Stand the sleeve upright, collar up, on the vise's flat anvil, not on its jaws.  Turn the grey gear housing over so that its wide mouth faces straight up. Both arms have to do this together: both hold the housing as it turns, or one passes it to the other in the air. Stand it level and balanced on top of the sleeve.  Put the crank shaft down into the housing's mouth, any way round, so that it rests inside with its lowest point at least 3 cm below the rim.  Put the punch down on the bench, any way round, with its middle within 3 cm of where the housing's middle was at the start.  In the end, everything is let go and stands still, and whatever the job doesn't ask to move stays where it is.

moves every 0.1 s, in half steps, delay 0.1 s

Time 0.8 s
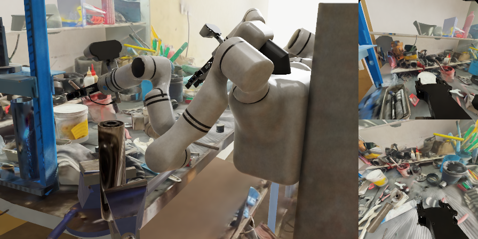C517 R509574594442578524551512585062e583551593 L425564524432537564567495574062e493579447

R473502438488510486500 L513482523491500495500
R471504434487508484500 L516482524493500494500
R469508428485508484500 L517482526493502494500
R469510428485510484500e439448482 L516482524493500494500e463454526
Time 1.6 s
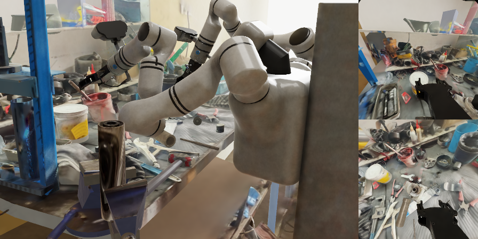C517 R498578568464592513568517572062e557533586 L431559533437550559566496575062e479562458

R473510427485510484500e454460465 L519482525495500493500e481452527
R473510427485510484500e460456464 L517484526494500491500e479448523
R470504430483510485500 L513482523493500494500
R472508429483510485500 L515482522493500494500
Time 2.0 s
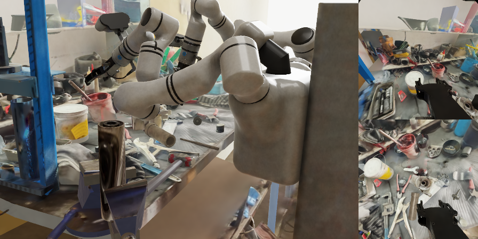C517 R493581554475597504575516564062e548528578 L435556538440556557566495575062e477554464

R474512429483510485500 L517486521493502494500
R476514434486510486500 L513488516496502495500
R480512445488508487500e473480459 L509490512497500497500e492470507
R484510455490506491500e480480467 L506492510499500496500e493472503
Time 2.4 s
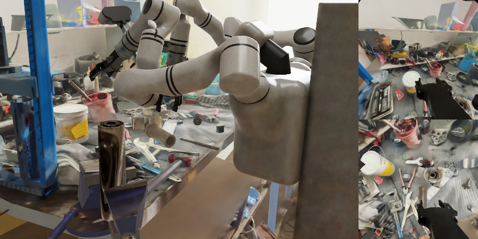C517 R488584541486599496581514556062e541525569 L438554541442560555566495575062e476548469

R489502472494504496500 L502492506
R494512485 L502494506499498498500
R497520493 L502496506
R498522494499502498500 L502496506497500499500
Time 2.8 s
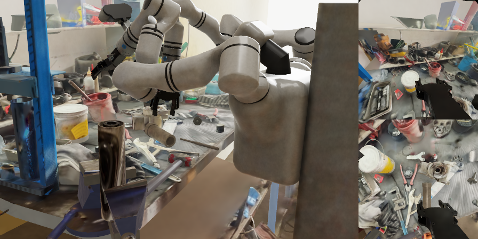C517 R486585537487599493582514555062e539524566 L438553543443561555566494575062e475545469

R501518497 L501498504
R499516498 L503498503e493484492
R499516498 L503498503e490484491
R499518498497500499500 L498494501
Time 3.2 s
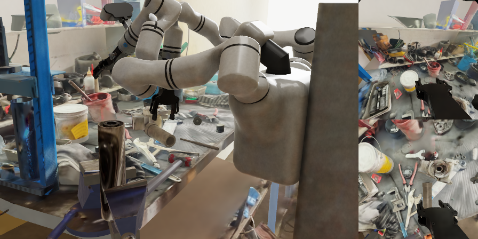C517 R486588537488599493583514554062e538526566 L439553543443562554566495575062e475543470

R499516498 L498496501499500498500
R500510500 L501498502
hold
hold
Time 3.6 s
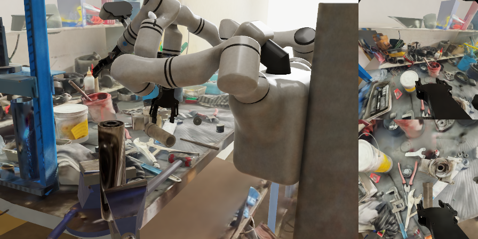C517 R486590537488599492583514554062e539528566 L439552544444563554566494575062e474541469

hold
R497526499499500503500
R492552497496500506500
R494560496
R494556496
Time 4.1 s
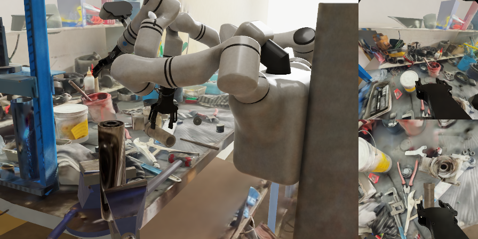C517 R485598537485598491583517554062e540532567 L439552544444563554566494575062e474541469

R496536495
R500518496
R499506498500500500460 Le494490490
R499502498500500500460 Le494490490
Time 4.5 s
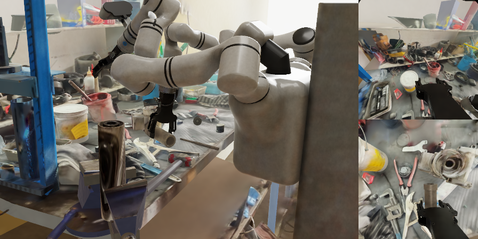C517 R484603536486598490583517554050e540536568 L439552544444563554566494575062e474541469

R500500500500500500460
R501500502500500500460
R501500502500500500460 L502504499
R503500501500500500460
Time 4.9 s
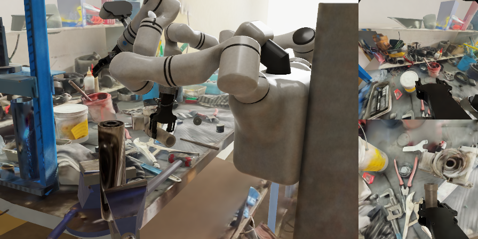C517 R484603536485598490582518554045e540536568 L439552544444563554566494575062e473540468

R506472504 L507502497499500496500
R509442507 L511498496500502494500
R501438504 L509496496502502495500
R496438500500488511490 L512496491501500491500
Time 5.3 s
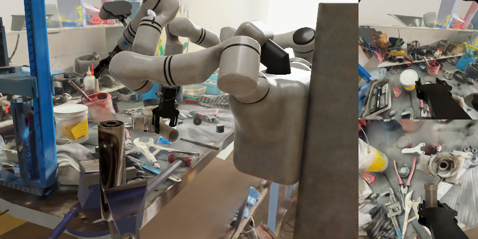C517 R486596537486599490583517554045e541533569 L440552543446565554566492575062e473539468

R497434499500476515490 L520498485501500487500e491480488
R490442497499470520490 L524494486502502484500e489474483
R489460500500470522490 L521492483500502485500
R488470498498468522490 L520494481500502483500
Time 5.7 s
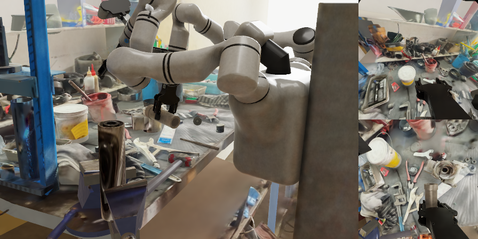C517 R486586537478597487568525569045e543529573 L445552540454570555565484574062e472536466

R488470496498468522490 L524494484501502482500
R488472496500470522490 L524496484501502482500e488478477
R488474496500470522490 L524496484501502482500e486476471
R487474494501468523490 L518494480500502485500
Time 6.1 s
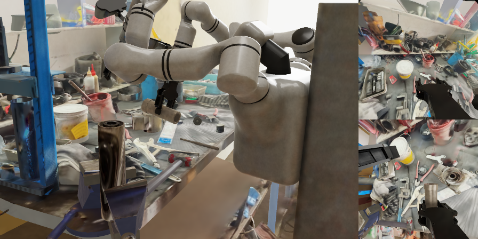C517 R485582536469593481546532583045e548531578 L451551537465575557564475572062e471533464

R487476494501470523490 L520494481502500484500
R487480494501470523490 L523496482501500482500
R488482496502470525490 L523498482500502483500e488478466
R488482496504472526490 L523498482500502483500e487474456
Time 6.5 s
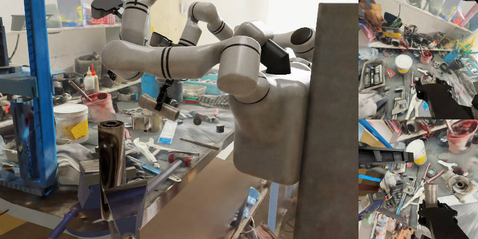C517 R484580536460588475520535592045e552534582 L456551534476578558562467571062e469531460

R487484494504472526490e523532514 L517492478502500484500
R487482494504472526490e524532512 L518494480501500482500
R488484492504472526490 L523496482501502482500
R488482492505474528490 L523498482501502482500e494484464
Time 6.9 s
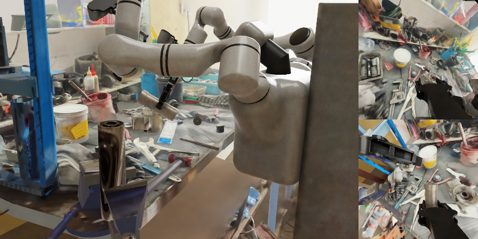C517 R483578535452582470494531595045e557540585 L460550530486580559558458570062e468528455

R484478493505474528490 L523498482500502483500e494482457
R485478495507474527490 L518494480500500483500
R487476494507476529490 L520494481501500482500
R489474494507478529490 L521496483501500482500
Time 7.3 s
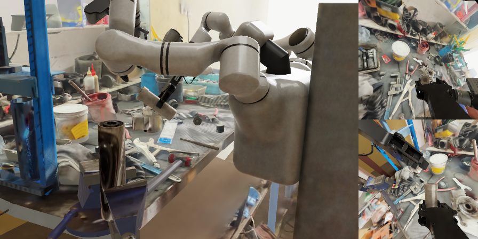C517 R481576534444575465470521593045e563545588 L466549527497580560554451569062e467526449

R488474496506482526490 L519498484500500485500e497490467
R488478496504486520490 L514498488500502489500e498486464
R489478494504486520490 L506496489501500493500
R490476491504484520490 L508498493501500491500
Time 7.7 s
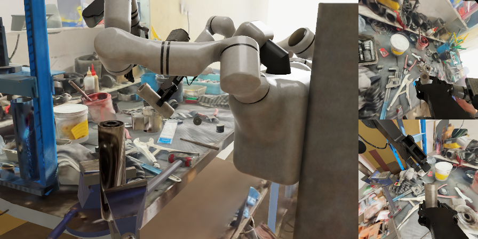C517 R480574535439570462457511589045e567548589 L469549524505580560550446568062e467525445

R488474492504484522490 L512498491501500491500
R490478496500492515490 L506500493e501492480
R491480495500492515490 L506500493500500496500e499490477
R491478493503486518490 L506498493500500494500
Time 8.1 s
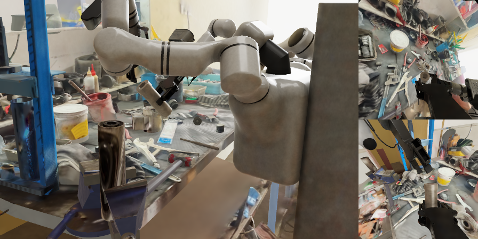C517 R480573534436565459448503585045e569551589 L471548523509579560548444567062e466525443

R493478492501492513490 L505498496
R492482497498500505490
R492484497
R492484497498500505490
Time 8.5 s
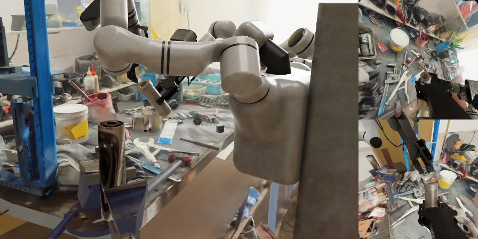C517 R480572534436564457445501584045e570552589 L471548523510579560547443567062e466524442

R492484497498500505490
R492484497
R494488496
R497492497
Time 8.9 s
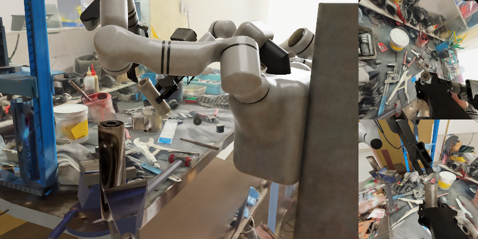C517 R479571534435562457445500584045e570552589 L471548523511579560547443567062e467524442

R499494498
hold
hold
hold
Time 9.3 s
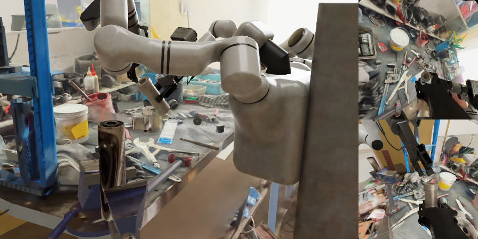C517 R479570533434562457445500584045e570552589 L471548523511579560547443567062e466525442

hold
L504524516
L509546533
L511556539
L509550537
L505532524
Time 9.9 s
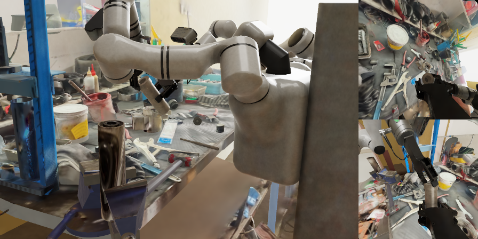C517 R479570533434562457445500584045e570552589 L473557529510580560547443568062e466529444

L505516513
L502506506500500500460
L501504502500500500460
L500502500500500500460
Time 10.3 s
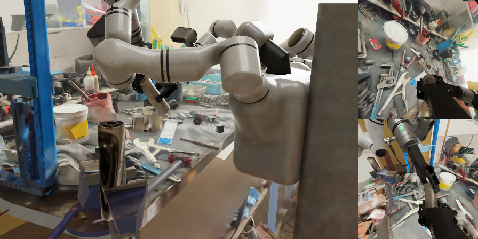C517 R479570533434562457445500584045e570552589 L473559531511580560547443568046e467532446

L501500502502500499460
L501500502502500499460
L500500500500500500460
L500500500
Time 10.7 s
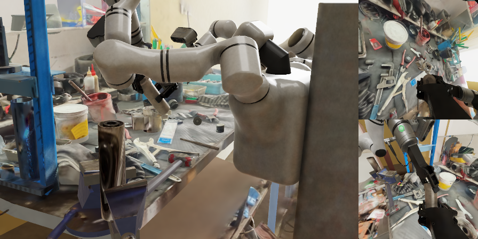C517 R479570534434562457445500584045e571552589 L473559531511579560546443568046e467532445

hold
R499500498500500500518
R499500498500500500518
R500500500500500500516
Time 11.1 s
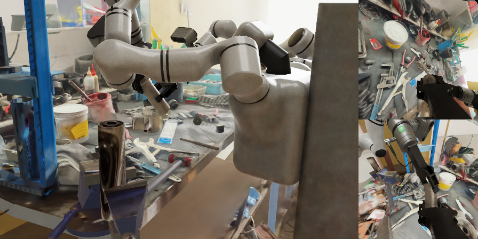C517 R478568533433560456445500584058e570552589 L473561530511580558547444569046e467532445

R505514502 L500492506
R505512502 L500492506
R503508501 L500494504
R501504502 L499496503
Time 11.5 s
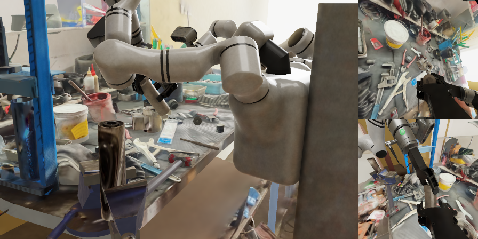C517 R479569533434561457445500584061e571551590 L473560531511580559546443568046e467532446

R515490511
R530476520
R531472533503502497500 L491478482
R527476541506504493500 L482458462
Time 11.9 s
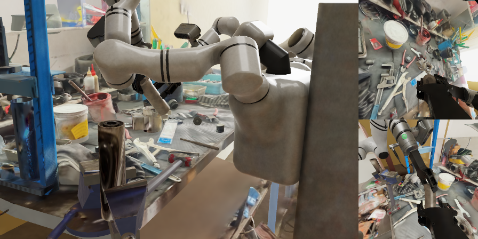C517 R483566536435562457445501584061e573549591 L473558530511579560547443567046e467531445

R519480536504504494500 L480462461
R501494530505506491500 L484476448497500508490
R487510527506508487500 L488482434494502511490
R483512526507508486500 L487486424492502512490
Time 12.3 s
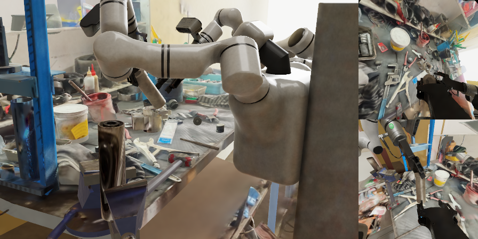C517 R484565543438568462449502586061e573543593 L470551520509580559549445568046e467526439

R488506518505506491500 L488492449495500509490
R488504518504506494500 L492498449493500509490e508474451
R486512523504508490500 L495500435490504513490e512470439
R483514526507508486500 L489500418490502517490
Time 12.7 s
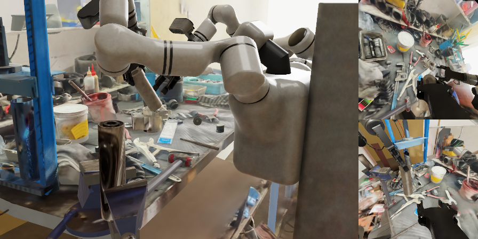C517 R481568547441574467454502589061e569539592 L469550509504583555555452568046e468522431

R487506516505504491500 L488500444492500512490
R487504516505506491500 L493504445491500510490
R486512523506508489500 L495500433491502514490e525474438
R481512527506508489500 L492502417489502515490e534470424
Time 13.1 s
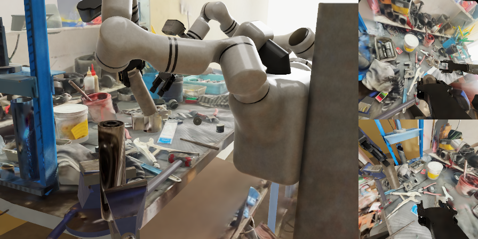C517 R479570551446579473458502591061e564535591 L469549497498586551561460569046e471518422

R488506518503504492500 L490502442491498510490
R489506515505506491500 L490502444491498510490
R486512519506508489500 L495500433491502514490
R481512523506508487500 L492504417489500515490e543482435
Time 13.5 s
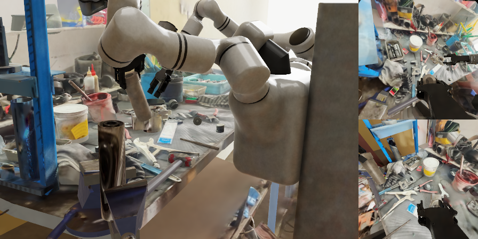C517 R476572556450584479463502593061e560531588 L467548485490587548565469569046e476515412

R486508514503504492500 L493506440491500510490e542478444
R486506514505504491500 L491506441490496508490
R485512521506506487500 L492500432490500513490
R481512523506508487500 L492504417488500513490
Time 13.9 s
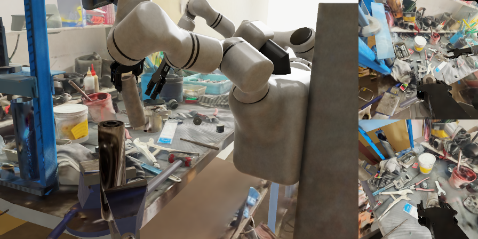C517 R473575560457589484467501594061e555528585 L466547473483588544569479569046e482513403

R488508513503506492500 L496506441490500508490e538494461
R488512509504504494500 L497508443490500508490e541494458
R486520512503504492500 L493502434492498512490
R484520509503504492500 L493506429489498511490
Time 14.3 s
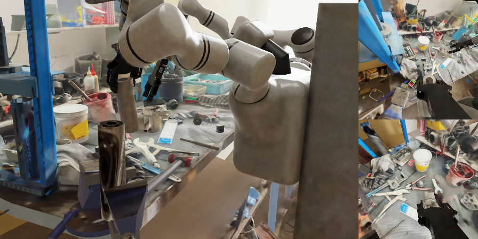C517 R471578564462592488471501596061e550525581 L466546461475588540572489569046e488513396

R485516506502504495500 L495508444491498506490e528506474
R490508502 L497506465495498504490e533496474
R492508501 L497506467494496502490
R493510499 L498504468494500502490
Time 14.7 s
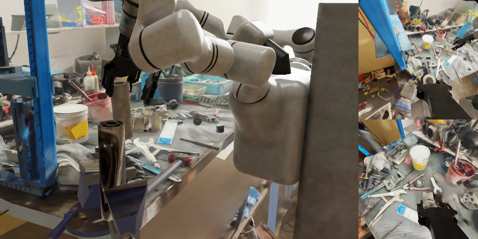C517 R469581565464593489473500596061e548525578 L465546454471588537573494569046e493514392

R493512499 L497504471494500502490
R495510498 L497502475497498503490e530494479
R496510500 L497502477e540490475
R497508499 L499506477496496500490
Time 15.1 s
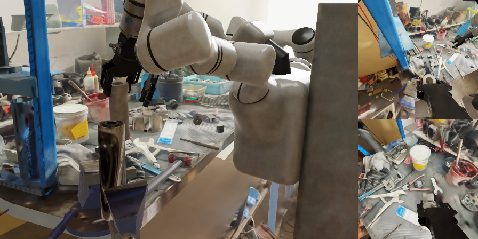C517 R468582564464592489472500596061e547526578 L465546450469588537574498568046e495515390

R498508501 L499506477
R496508501 L498504479496498501490
R498506501 L498504484e531492485
R498504501 L498504490e531490485
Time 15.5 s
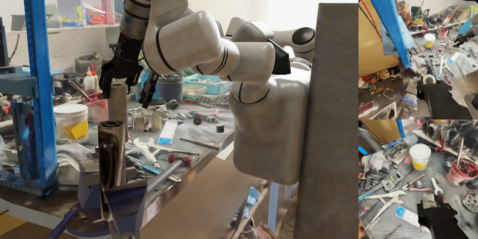C517 R467584564464593489472500596061e547526578 L465546448468588535574500567046e499514388

L499506492
L499504492
L500504494
L500504494
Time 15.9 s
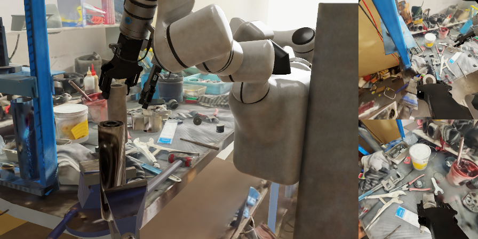C517 R467584564464593489472500596061e547527578 L465546447468588535573500568046e501513387

L500502496
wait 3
R488526498 L483506474
R476552494 L467510451
R484542493 L475510460
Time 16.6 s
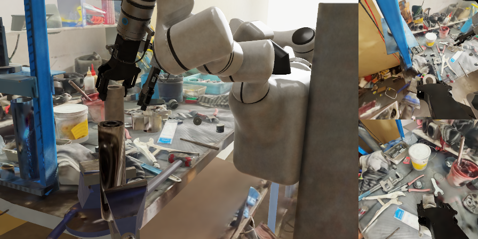C517 R465589564463592490472500596061e546528577 L461547441468589533573501568046e503514386

R488536492 L480510467e533504485
R483542494 L471512455e540500482
R490536496 L476526462
R494518496 L492534486
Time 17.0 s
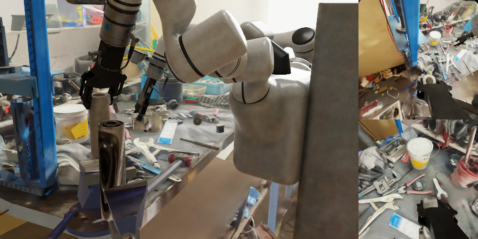C517 R462596563464593489472500596061e544532574 L456550434468589533572500569046e507516384

R497506499 L501524502
L501516502e529498491
R499500498500500500460 L501506502501502502516e525490492
R499500498500500500460 L502504499500500500516
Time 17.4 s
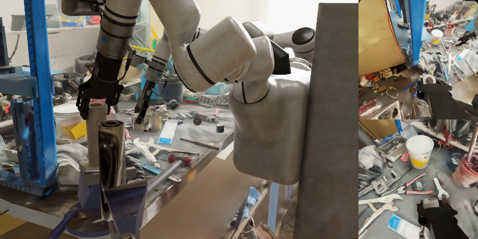C517 R462597563464592489472501596050e544532574 L456554434468588534573500569047e509518382

R501500502502500499460 L503502501500500500514
R501500502502500499460 L506506498
R501500502502500499460 L506506498
L506504498
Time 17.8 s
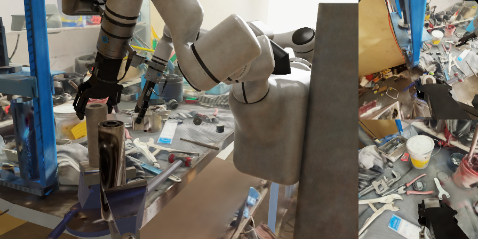C517 R462597563464593489472500596050e544532574 L456553434467588535573500569061e511518382

L504504499
L512476491
L519450482
R508464503 L523440488503494492500
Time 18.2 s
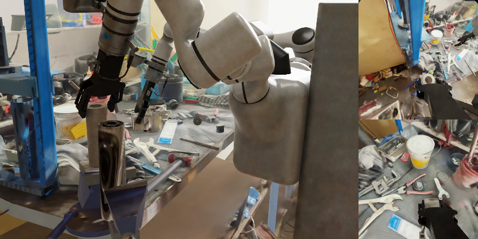C517 R462597563464593490472500596050e544532574 L458549432467588535573500568061e511515383

R517428504499500503490 L529444497509490484500e518438512
R513416480494490517490 L524464512511486480500e522444511
R513426456491480527490 L518486519512482476500
R512464471494486517490 L510496513507490484500
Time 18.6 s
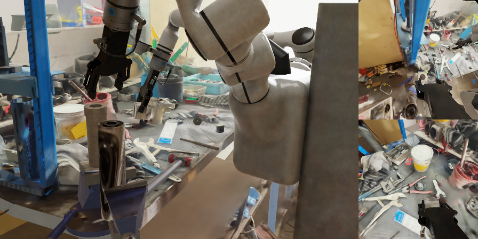C517 R466584559457589485466499594050e549531579 L463542434476589539565485574061e513506384

R509472475493488520490 L509494516507490486500
R511466457490482528490 L514494524511484480500
R514460445487476533490 L516492528514484477500e510472509
R516462448489476532490 L516492528514484477500e512472508
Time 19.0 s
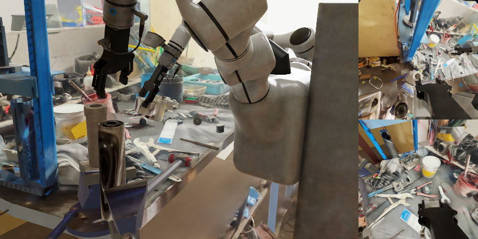C517 R468579552446580476455497589050e558537586 L466540439484588544556471578061e513503386

R516462448487478533490 L514494524514480475500
R515460446487478533490 L515492526514482475500
R515460446487478533490 L516492528514484477500
R516458444487478533490 L516492528514484477500
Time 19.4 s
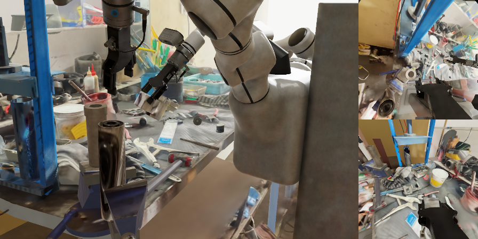C517 R472572543435565461442490581050e568547589 L469539444493585552538454580061e514499387

R516458444485478532490 L516492528514484477500
R516456444485476532490e529564482 L514492529514482477500
R516454444486478534490e525562477 L515492526514482477500
R517454441485478532490 L517492526514484477500
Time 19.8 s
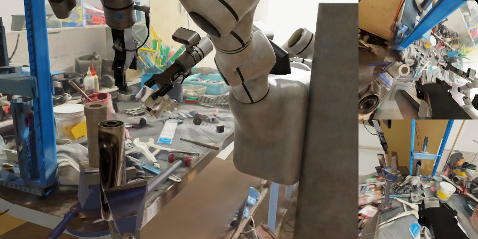C517 R475566533430547447433481571050e574558587 L473537450500580560519441578061e514499387

R518454443485478532490 L517492527514484477500
R517450446484478535490 L516494528514484477500
R519450445483478533490 L516494528514484477500
R517448446482478531490 L517494527516482476500
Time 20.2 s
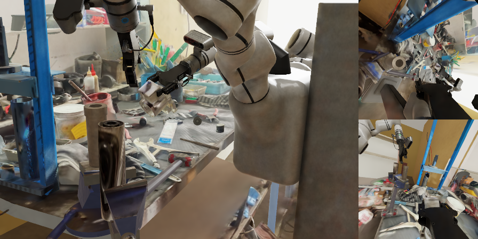C517 R479559522432528432427470561050e577568581 L476536456506573568499432573061e516500386

R516448448483478533490 L517492527516482476500
R518448449483478533490 L517494526514484477500
R520450449484478530490 L515494526514484477500
R520450449484478530490 L515494526514484475500
